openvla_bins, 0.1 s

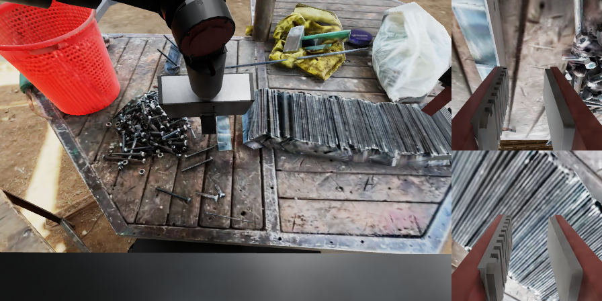R 381 -83 388, -1 54 84, -83 47 -32, 20. L -39 -80 471, -7 7 100, -100 6 -8, 20. Base. Head 0 57. Camera 417, 1 -55 -83

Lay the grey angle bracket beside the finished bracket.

128 128 128 128 128 128 66 132 130 128 129 130 127 71 128 128 128 128 128
